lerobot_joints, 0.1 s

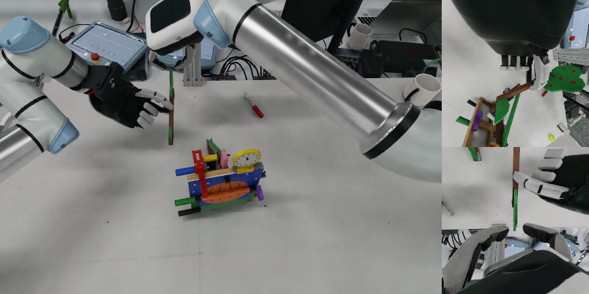R joints 61 -8 45 -180 219 -138, 757 64 279, 17 10 -98, -5 99 9, 23, tips 24 111 202, 29 146 205, 11 102 144, -14 105 142, -31 108 141. L joints -56 -136 -63 -132 224 -170, 703 69 174, -20 -97 -12, 17 9 -98, 13, tips -28 104 207, -30 133 209, -15 98 148, 10 103 143, 26 109 141. Camera 189 -13 804, 52 -6 -85, -5 -100 4
{"right_j1.pos": 60.7, "right_j2.pos": -8.3, "right_j3.pos": 44.7, "right_j4.pos": -180.3, "right_j5.pos": 218.9, "right_j6.pos": -137.9, "right_grip.pos": 24, "right_thumb_x.pos": 24.5, "right_thumb_y.pos": 110.5, "right_thumb_z.pos": 202.1, "right_index_x.pos": 29.3, "right_index_y.pos": 145.6, "right_index_z.pos": 204.6, "right_middle_x.pos": 11.0, "right_middle_y.pos": 102.3, "right_middle_z.pos": 144.2, "right_ring_x.pos": -14.0, "right_ring_y.pos": 104.6, "right_ring_z.pos": 142.2, "right_little_x.pos": -31.4, "right_little_y.pos": 107.9, "right_little_z.pos": 141.2, "left_j1.pos": -55.6, "left_j2.pos": -136.5, "left_j3.pos": -63.2, "left_j4.pos": -132.3, "left_j5.pos": 224.2, "left_j6.pos": -170.2, "left_grip.pos": 14, "left_thumb_x.pos": -27.8, "left_thumb_y.pos": 104.5, "left_thumb_z.pos": 207.4, "left_index_x.pos": -30.4, "left_index_y.pos": 132.5, "left_index_z.pos": 208.5, "left_middle_x.pos": -14.5, "left_middle_y.pos": 97.9, "left_middle_z.pos": 148.0, "left_ring_x.pos": 9.8, "left_ring_y.pos": 103.3, "left_ring_z.pos": 143.4, "left_little_x.pos": 26.4, "left_little_y.pos": 108.6, "left_little_z.pos": 140.6}

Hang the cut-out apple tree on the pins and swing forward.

{"right_j1.pos": 60.6, "right_j2.pos": -8.2, "right_j3.pos": 44.7, "right_j4.pos": -180.6, "right_j5.pos": 219.1, "right_j6.pos": -138.1, "right_grip.pos": 22, "right_thumb_x.pos": 24.4, "right_thumb_y.pos": 110.7, "right_thumb_z.pos": 202.0, "right_index_x.pos": 29.3, "right_index_y.pos": 145.5, "right_index_z.pos": 204.5, "right_middle_x.pos": 11.0, "right_middle_y.pos": 102.3, "right_middle_z.pos": 144.2, "right_ring_x.pos": -14.0, "right_ring_y.pos": 104.6, "right_ring_z.pos": 142.1, "right_little_x.pos": -31.4, "right_little_y.pos": 107.9, "right_little_z.pos": 141.2, "left_j1.pos": -55.6, "left_j2.pos": -136.5, "left_j3.pos": -63.2, "left_j4.pos": -132.3, "left_j5.pos": 224.2, "left_j6.pos": -170.2, "left_grip.pos": 0, "left_thumb_x.pos": -28.1, "left_thumb_y.pos": 103.6, "left_thumb_z.pos": 207.9, "left_index_x.pos": -30.4, "left_index_y.pos": 132.6, "left_index_z.pos": 208.5, "left_middle_x.pos": -14.5, "left_middle_y.pos": 97.9, "left_middle_z.pos": 147.9, "left_ring_x.pos": 9.7, "left_ring_y.pos": 103.3, "left_ring_z.pos": 143.1, "left_little_x.pos": 26.4, "left_little_y.pos": 108.6, "left_little_z.pos": 140.5}
